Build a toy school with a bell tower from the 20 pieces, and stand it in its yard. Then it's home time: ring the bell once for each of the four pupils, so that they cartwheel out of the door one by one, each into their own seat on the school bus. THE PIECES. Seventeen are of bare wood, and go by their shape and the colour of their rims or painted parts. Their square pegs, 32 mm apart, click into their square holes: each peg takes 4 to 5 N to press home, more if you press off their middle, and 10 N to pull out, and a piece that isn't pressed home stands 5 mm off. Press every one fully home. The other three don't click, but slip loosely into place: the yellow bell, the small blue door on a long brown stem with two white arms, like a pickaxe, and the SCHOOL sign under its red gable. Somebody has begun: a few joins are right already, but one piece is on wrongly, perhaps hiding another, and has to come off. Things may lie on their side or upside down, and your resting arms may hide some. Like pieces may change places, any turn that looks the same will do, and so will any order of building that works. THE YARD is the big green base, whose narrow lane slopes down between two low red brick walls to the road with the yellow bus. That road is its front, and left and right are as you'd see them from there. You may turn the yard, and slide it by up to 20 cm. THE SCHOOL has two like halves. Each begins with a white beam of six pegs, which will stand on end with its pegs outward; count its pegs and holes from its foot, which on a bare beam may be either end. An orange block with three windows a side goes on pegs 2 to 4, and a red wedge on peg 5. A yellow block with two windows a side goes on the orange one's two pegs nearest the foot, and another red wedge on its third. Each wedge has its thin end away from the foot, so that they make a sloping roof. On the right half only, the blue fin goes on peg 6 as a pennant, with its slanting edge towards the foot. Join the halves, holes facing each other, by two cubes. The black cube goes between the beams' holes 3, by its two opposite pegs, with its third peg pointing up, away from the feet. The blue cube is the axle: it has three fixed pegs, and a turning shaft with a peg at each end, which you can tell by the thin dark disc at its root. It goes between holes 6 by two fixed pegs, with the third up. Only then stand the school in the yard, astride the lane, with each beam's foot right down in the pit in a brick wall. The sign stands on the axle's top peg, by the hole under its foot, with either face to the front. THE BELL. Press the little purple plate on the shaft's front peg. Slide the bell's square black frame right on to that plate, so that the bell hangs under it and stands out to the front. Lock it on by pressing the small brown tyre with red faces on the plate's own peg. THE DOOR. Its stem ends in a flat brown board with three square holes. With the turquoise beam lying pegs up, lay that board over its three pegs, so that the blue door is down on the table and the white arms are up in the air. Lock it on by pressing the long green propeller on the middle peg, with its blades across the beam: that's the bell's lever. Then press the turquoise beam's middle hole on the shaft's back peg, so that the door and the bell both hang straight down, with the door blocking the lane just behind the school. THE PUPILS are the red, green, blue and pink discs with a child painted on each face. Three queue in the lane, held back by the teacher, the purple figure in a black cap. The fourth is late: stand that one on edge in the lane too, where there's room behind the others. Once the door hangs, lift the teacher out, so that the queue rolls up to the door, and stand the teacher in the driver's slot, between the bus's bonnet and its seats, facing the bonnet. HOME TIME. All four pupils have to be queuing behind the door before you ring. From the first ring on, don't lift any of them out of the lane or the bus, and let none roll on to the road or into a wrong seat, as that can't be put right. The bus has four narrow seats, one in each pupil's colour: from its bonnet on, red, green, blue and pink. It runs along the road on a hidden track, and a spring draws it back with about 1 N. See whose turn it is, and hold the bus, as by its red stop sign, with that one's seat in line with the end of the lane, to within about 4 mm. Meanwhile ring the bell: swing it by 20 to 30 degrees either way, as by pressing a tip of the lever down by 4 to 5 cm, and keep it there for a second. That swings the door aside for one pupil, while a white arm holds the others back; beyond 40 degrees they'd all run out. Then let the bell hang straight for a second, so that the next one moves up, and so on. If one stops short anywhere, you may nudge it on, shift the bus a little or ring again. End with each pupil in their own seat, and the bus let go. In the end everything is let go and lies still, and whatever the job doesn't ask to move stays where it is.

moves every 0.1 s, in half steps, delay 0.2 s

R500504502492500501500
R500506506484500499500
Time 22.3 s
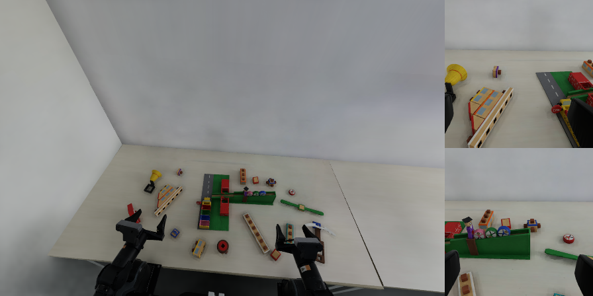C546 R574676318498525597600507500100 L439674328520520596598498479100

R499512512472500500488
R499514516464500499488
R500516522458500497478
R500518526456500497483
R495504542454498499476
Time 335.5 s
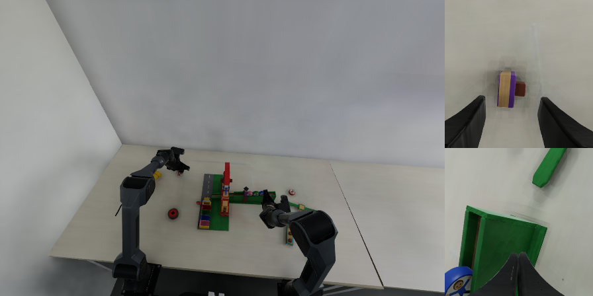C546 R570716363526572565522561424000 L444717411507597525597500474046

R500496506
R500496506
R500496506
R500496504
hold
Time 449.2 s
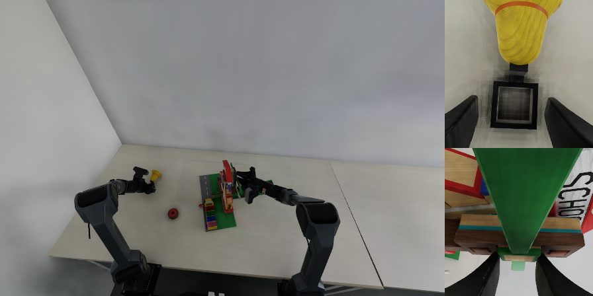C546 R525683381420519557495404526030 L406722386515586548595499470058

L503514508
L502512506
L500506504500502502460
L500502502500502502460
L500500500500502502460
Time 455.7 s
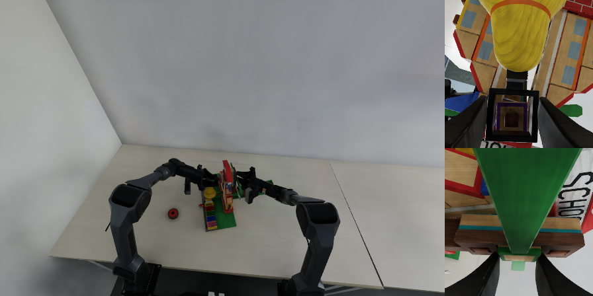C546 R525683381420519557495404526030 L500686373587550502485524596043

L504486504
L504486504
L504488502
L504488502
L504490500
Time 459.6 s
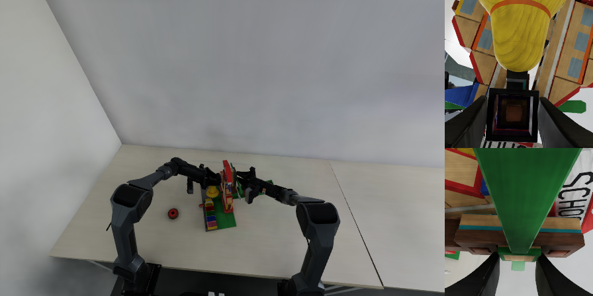C546 R525683381420519557495404526030 L502684374588548502483526595043

L508500503
L510500501
L510500501
L508500501
L506500500
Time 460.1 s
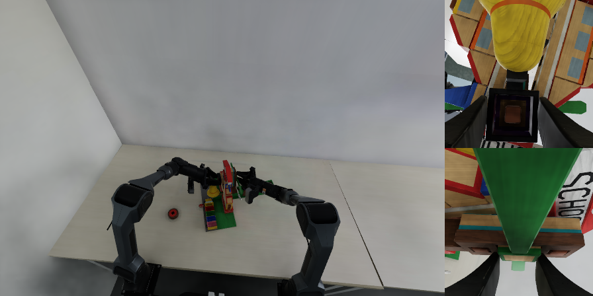C546 R525683381420519557495404526030 L503685374588548502483526595043

hold
hold
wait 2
L504500502
L508500501
L510500501
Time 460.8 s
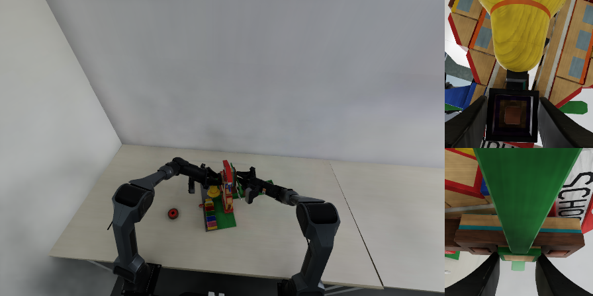C546 R525683381420519557495404526030 L504685374588548502483526595043

L512500501
L514500503
L510500501
L506500502
hold
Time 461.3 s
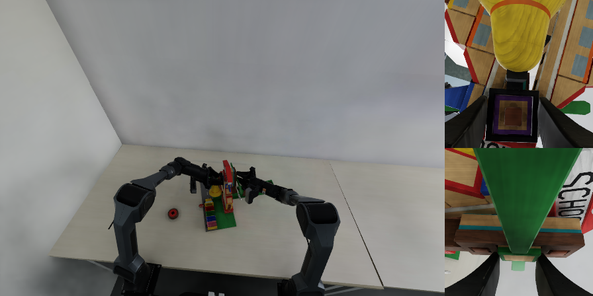C546 R525683381420519557495404526030 L506685375587548503483525595043

hold
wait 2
L500500500500500498518
L500500500500500498518
L498500500500500500515
L496504498
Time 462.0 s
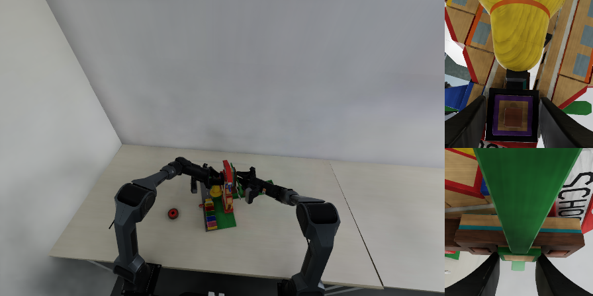C546 R525683381420519557495404526030 L507684375588548503483526595058

L496504498
L496504498
L496504498
L496504498
L498502498
L498502498
hold
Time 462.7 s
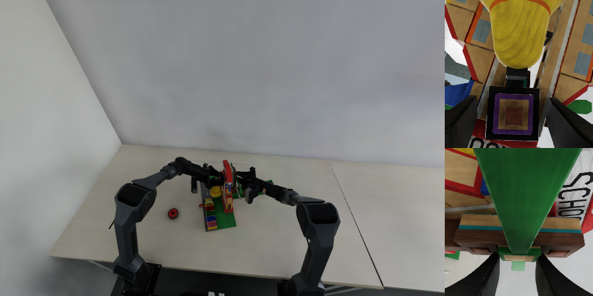C546 R525683381420519557495404526030 L507684375588548503483526595060

hold
L478490498
L458480497
L451474485508500503500
L454474473519500507500
L471486458531500512500
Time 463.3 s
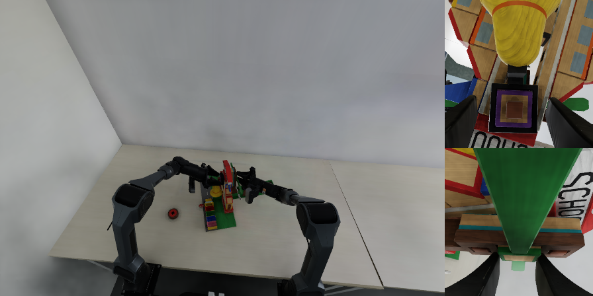C546 R525683381420519557495404526030 L501682374587549503482525595060

L486500451539500515500
L490514451543498519507
L490520451544498521507
L485524457544498523507
L479528461544498525500
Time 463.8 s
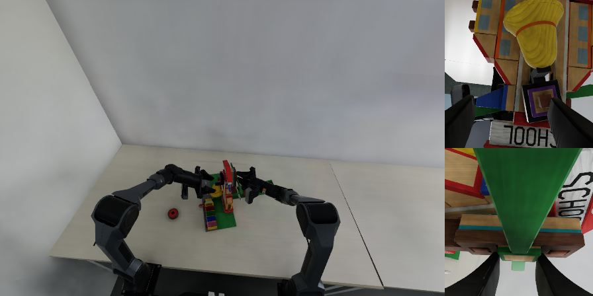C546 R525683381420519557495404526030 L497682362582556514484499599066

L474534468542500527500
L470538472538500529500
L466540478536500532500
L463540481536502534500
L459540485535502536500
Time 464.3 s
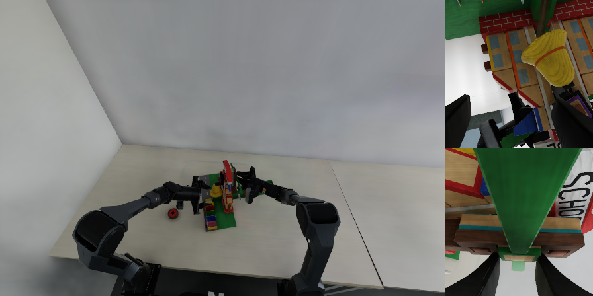C546 R525683381420519557495404526030 L492689352571565527491471595070

L457540487533504538500
L453538489531504538500
L451538489531506540500
L449536492529506540500
L449534494527506540500
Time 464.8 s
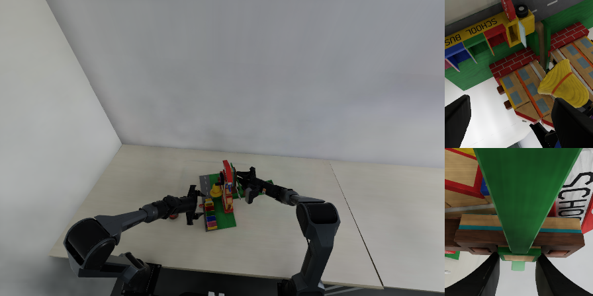C546 R525683381420519557495404526030 L484698348555574538506451587070

L450532496525508542500
L448532498525510544500
L448530498523510546500
L446530498519508547500
L446532500517508547500
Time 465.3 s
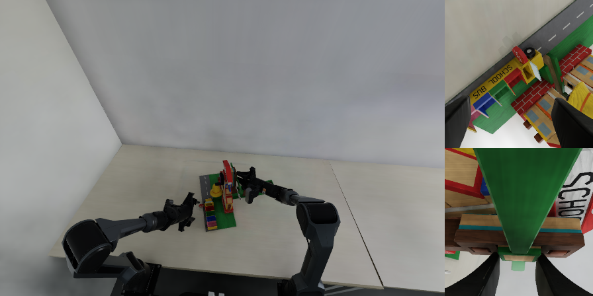C546 R525683381420519557495404526030 L475705345537580547528442576070

L446534500515510547500
L448532500514512549500
L450530502514512549500
L452528501512512551500
L450526502510510549500
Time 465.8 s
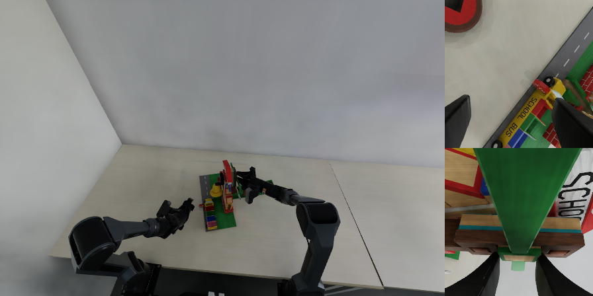C546 R525683381420519557495404526030 L466711344517583553552447567070

L452524503510512549500
L452522503510512549500
L456520503508512552500
L456516505508514552500
L458512505508512550500
